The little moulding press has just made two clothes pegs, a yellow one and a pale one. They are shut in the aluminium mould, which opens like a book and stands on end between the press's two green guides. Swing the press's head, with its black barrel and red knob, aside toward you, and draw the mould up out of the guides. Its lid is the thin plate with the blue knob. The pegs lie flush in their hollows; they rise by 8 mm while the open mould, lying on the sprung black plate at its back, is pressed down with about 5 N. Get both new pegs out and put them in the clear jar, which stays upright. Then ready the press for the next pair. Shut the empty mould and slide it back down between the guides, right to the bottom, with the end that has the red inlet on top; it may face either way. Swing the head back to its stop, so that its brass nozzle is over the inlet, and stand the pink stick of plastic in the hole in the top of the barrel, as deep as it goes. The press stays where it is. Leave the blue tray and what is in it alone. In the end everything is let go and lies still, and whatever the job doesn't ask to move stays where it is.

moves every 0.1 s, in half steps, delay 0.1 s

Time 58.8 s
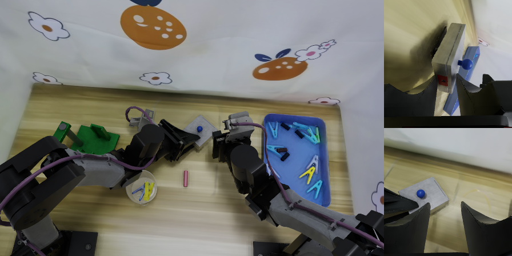C567 R522691330474531592597506525047 L508707326561549562534413535028

L503486503503500497474
L502488501503500497474
L502488501
L502488501
L502488501
L501490502
L501490504
L501492502
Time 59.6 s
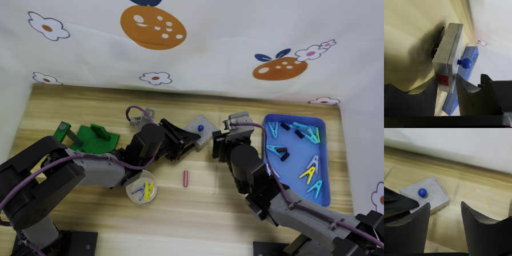C567 R522691330474531592597506525047 L509707326561548563534412535027

L500478500
L500464500
L501444502
L503430503501500498477
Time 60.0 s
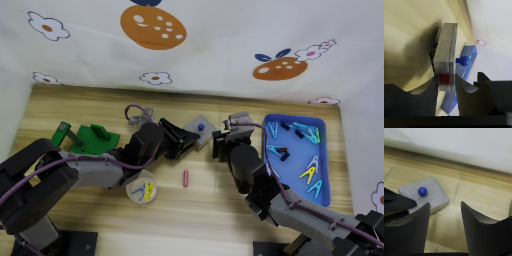C567 R522691330474531592597506525047 L508704325560550562535413536024

L508432506503500495477
L511440509506500492478
L511460509504500493490
L506480507
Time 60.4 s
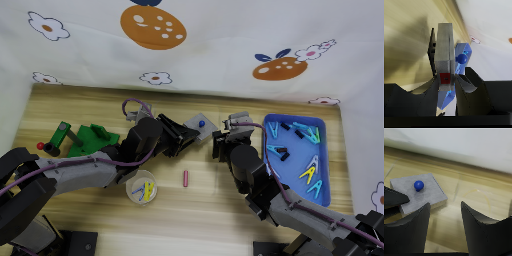C567 R522691330474531592597506525047 L508696326561549563534413535023

L505488505
L507486504
L507484504
L507486504
L507486504
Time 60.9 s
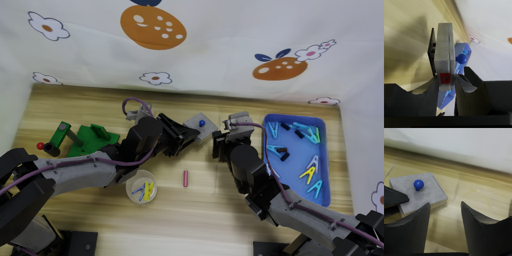C567 R522691330474531592597506525047 L508696326561549563534413535023

L505488503
L502492501
L500496500
hold
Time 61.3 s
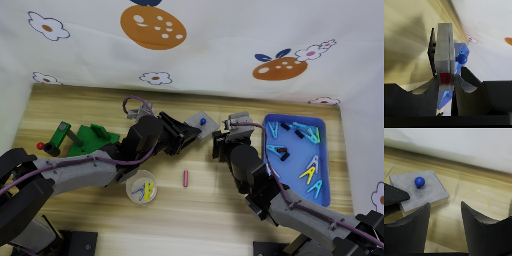C567 R522691330474531592597506525047 L509695326561548563534412534023

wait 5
R497502497492502500490 L487494497498506507490
R492506492483502498490 L472488495497510513490
R484504486473506499494 L451470497498520521490
R472496481467508501500 L441454498501528527490
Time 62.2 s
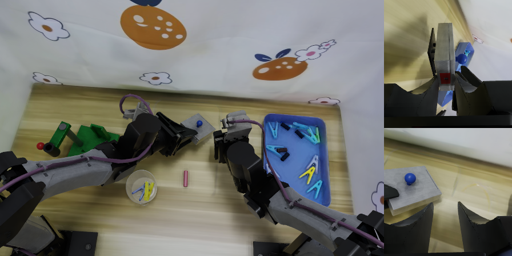C567 R522695328477543587597503524037 L503695325558557558541418539023

R476482488479508508500 L462456496505526517490
R477480492480512510500 L465456493507532519490
R479494485470514504500 L454466484501538527490
R480494489476510504500 L459480486502532522490
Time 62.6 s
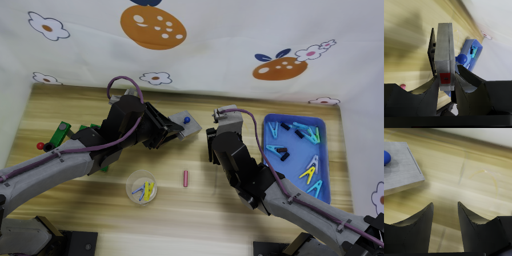C567 R519696325481559578598504521037 L493689324555567550556426537023

R474496489474512505500 L459470493506534521490
R476508480465510501500 L451466489501538525490
R475506484474508503500 L459474488501532520490
R470504483472508506500 L459470495505534519490
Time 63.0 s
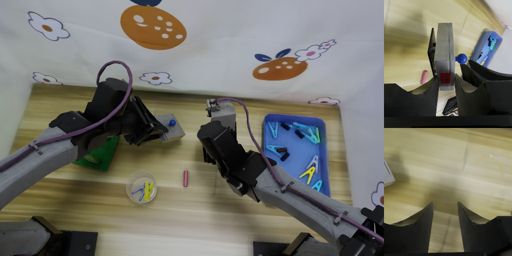C567 R516697323486571569599505515037 L484684323551575542570435531023

R472508474465508501500 L449468487501538525490
R474506482471508502500 L458478489500532521490
R470508481470508504500 L455476496502536522490
R470510475463508502500 L447476490497538528490
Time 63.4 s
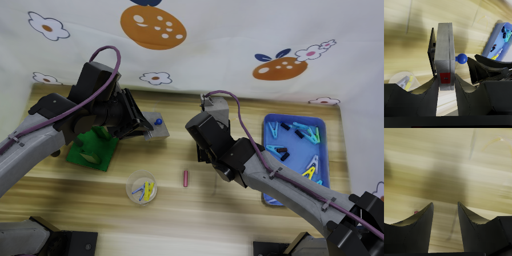C567 R514698320490583555599505511037 L475677321546582534580445523023

R474508480471506502500 L459490493496532522490
R471508479469508502500 L454496500496534524490
R472510473463508500500 L442502493490536532490
R474510480471508502500 L451510495489530526490
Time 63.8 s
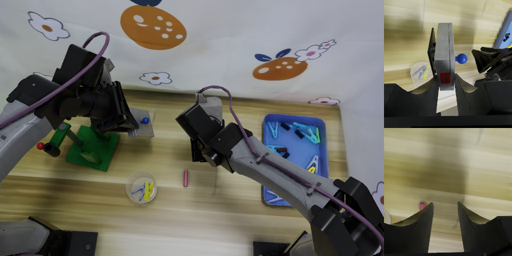C567 R511700316494592539600504506037 L465670318539589526589457513023

R473512476469508500500 L449506504493534527490
R476510471462508498500 L437502497491536534490
R476508480471506500500 L447512496489530528490
R475512478467508501500 L438516503492532531490
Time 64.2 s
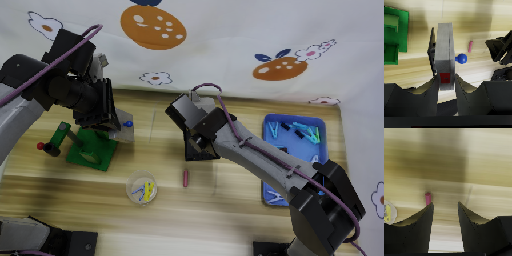C567 R507703314496597523600503503037 L457666317530593520595469502023

R476510471460510497500 L427522497487534535490
R480510479468508498500 L439526496486528531490
R478512479471508500500 L440530502490528530490
R483508478473508499500 L442530500487526528490
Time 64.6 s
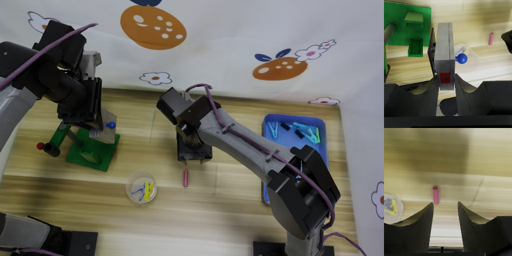C567 R504704310499600506600501500037 L448665316520597517598481491023

R483508482473508499500 L438530492483526530490
R489508482477506498500 L449530497484522525490
R494516487483506498500 L461534500483520521490
R497522490487506499500 L467538501481516520490
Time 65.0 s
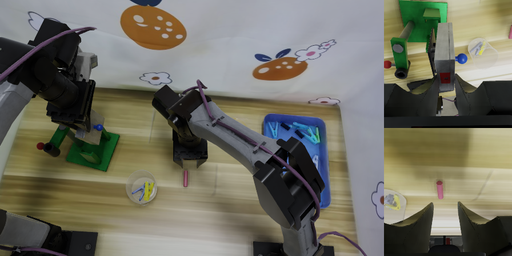C567 R501706308500600495600500499037 L440665316511598514598491483023

R499524490487506497500 L469540500478514518490
R502524491487506497500 L473540499478512518490
R502522493489504497500 L475536499478510517490
R503516495493504498500 L481538499477508515490
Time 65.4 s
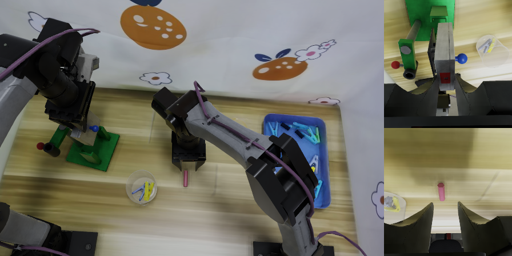C567 R501709307501599490600499498037 L438667316506599509598496479023

R503514497496504499500 L486540502477508513490
R503514497 L488542501476506511490
R505512496 L487536497478506510490
R509512493495504495500 L488530495482506509490
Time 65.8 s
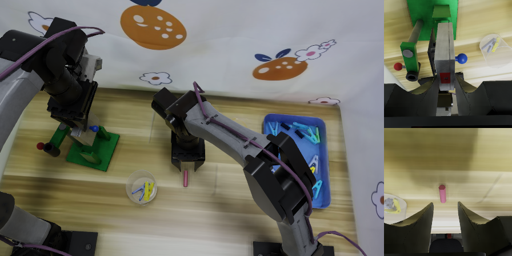C567 R500710307500599490600500498037 L438669317505600506597497478023

R509512493495504495500 L488526495484504509490
R509512493495504495500 L488526493484504509490
R509510493495504497500 L488526493484504509490
R509508495 L487526491483504507490
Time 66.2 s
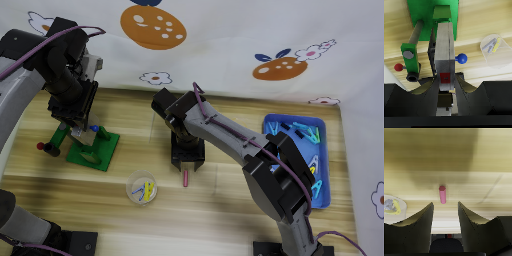C567 R500710307500599489600499497037 L437670318504600504597497477023

R509506493 L490522494485504506490
R507506494 L493514496491504505490
R505506495 L496508495495502504490
R503504495 L499504496
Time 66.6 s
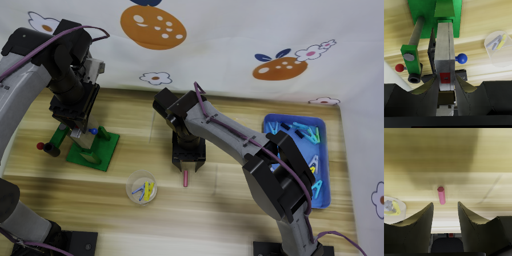C567 R501711307501599488600499496037 L436672317502600499597498476023

R503502497 L499502496
L501502496
L501502496
L501502498
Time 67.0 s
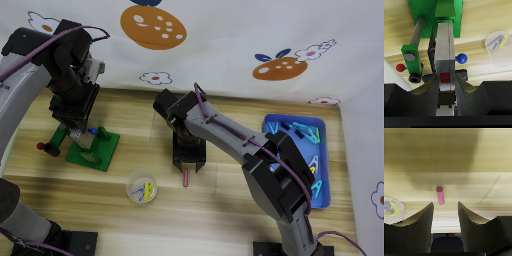C567 R501711306501599488600498496037 L436672317501600499597499476023

L501502498
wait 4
L499502496
L498502494
L498504494
L498502494
L499504496
L500506500498500501490
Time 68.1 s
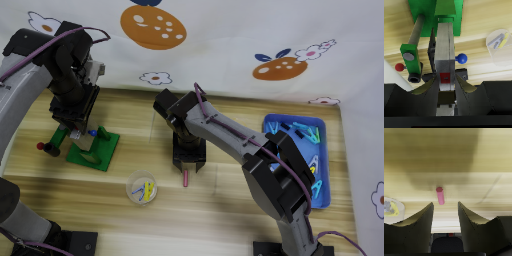C567 R501711306501599488600498496037 L436673316501600498597499476023

hold
hold
hold
hold
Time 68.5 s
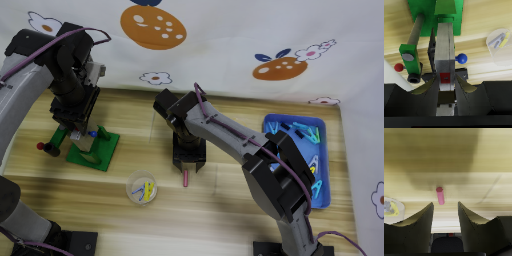C567 R501711306501599488600498496037 L436673316500600497597499476023

hold
L501500504
L502500506
L502500506
L502500506
L502500506
L501500504500500500490
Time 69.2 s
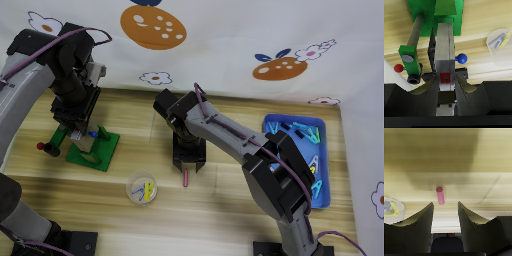C567 R501711306501599488600498496037 L436674316500600496597499476023

hold
L501500504
L502496506
L502496506
L502496506
L502496506
L501496504
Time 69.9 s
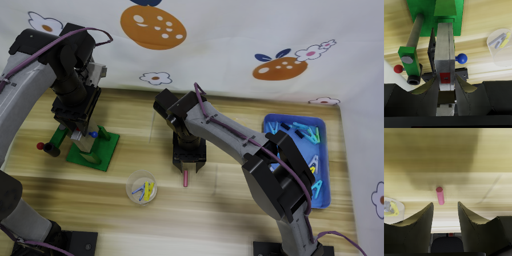C567 R501711306501599488600498496037 L436674317500600495597499476023

L501496504
hold
hold
hold
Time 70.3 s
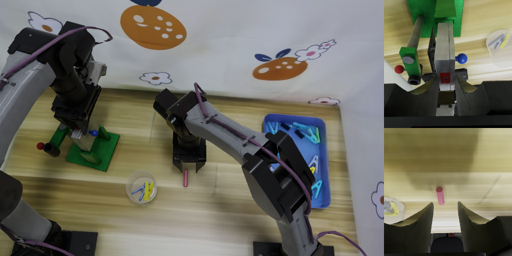C567 R501711306501599488600498496037 L436674317500600496597499476023

hold
L500504500
L500510500496500501490
L501514502494500502490
L501516502492500502490
L501516502492500502490
L501516504492500502490
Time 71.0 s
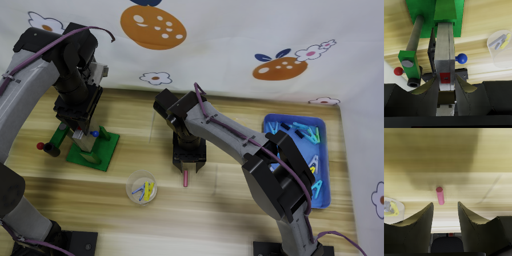C567 R501711306501599488600498496037 L436676318499600492597499476023

L501510504
L501506504
L501502502
hold
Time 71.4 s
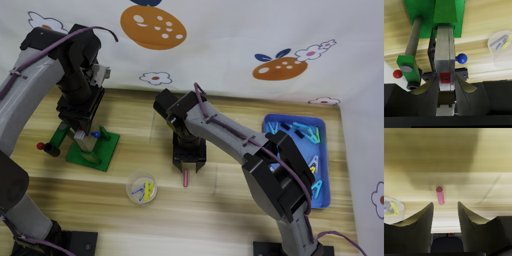C567 R501711306501599488600498496037 L436678318498599490597499476023

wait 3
R493510496 L499504498502500499490
R485520492 L501508496506500498490
R485524490 L500516492510502497490
R489526489 L499522490513502496490
R490534488 L497522488517502495490
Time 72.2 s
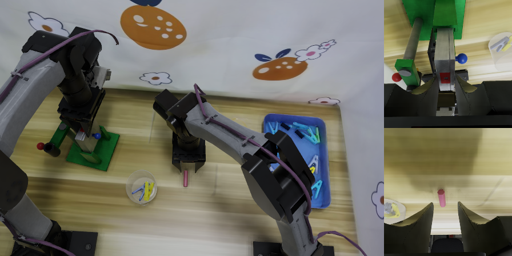C567 R500713306500599489600500496037 L436681318499600492597499476023

R493544490 L497524488517502495490
R495540489496502495500 L497538490514502498490
R497532488496502495500 L500552492508502500490
R495522491 L500560494
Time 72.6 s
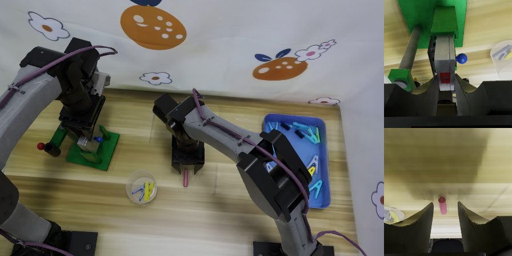C567 R500717306500599488600499496037 L436688317501600499597499476023

R494516493 L500562494
R495516491 L500548494
R493514491 L500536492
R495514491 L500522492
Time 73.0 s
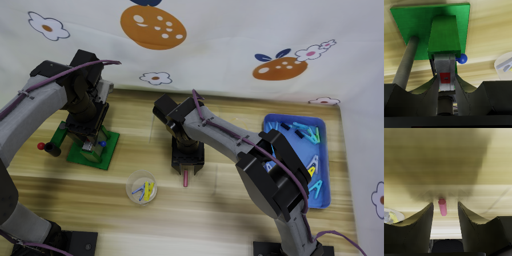C567 R500717306500599489600499495037 L436696317501600500597499476023

R494514493 L500514492
R496512495498502499464 L500510492
R497508497498502499464 L500510492
R499504498499502498484 L500510492
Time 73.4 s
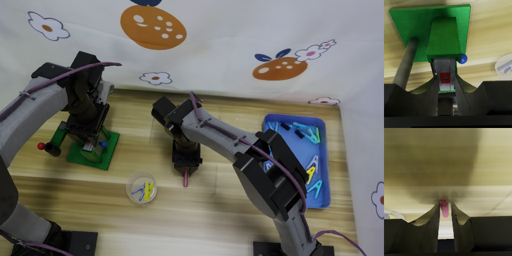C567 R499718305500599487600499495011 L436696317501600500597499476023

R500504500499500498491 L500510492
R500504500499500498491 L498506492
R500504500499500498491 L498506492
L498506492
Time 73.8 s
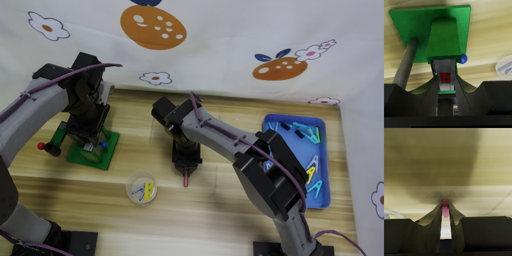C567 R499718305500599487600499495011 L436697317501600501597499476023

L498506492
R500500500 L498506494
R500494500 L498506494
R500472500 L498506494
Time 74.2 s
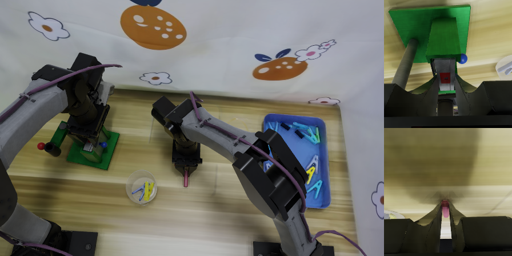C567 R499718305501599487600498495011 L436697317501600502597500476023

R497456503 L498506494
R495442505 L498506494
R490446515508500506491 L498506494
R492446515508500508491 L498506494
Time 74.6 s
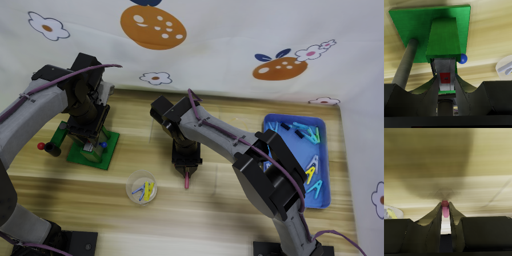C567 R500715304504599484600495495011 L436697317501600502597500476023

R492444515508500508491 L498506494
R492442515508500508491 L498506494
R490440515511500509491 L498506494
R492442515511500509491 L498506494
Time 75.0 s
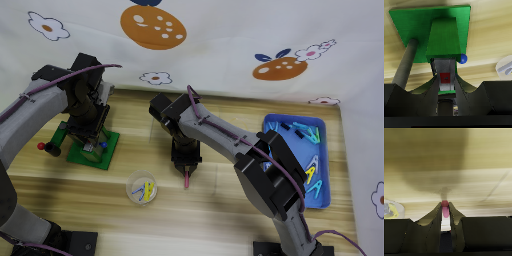C567 R500713304505598483600494495011 L436697317501600502597500476023

R493440512511500509491 L498506494
R492440515511500509491 L498506494
R492442515511500511491 L498506494
R490442515511500511491 L498506494
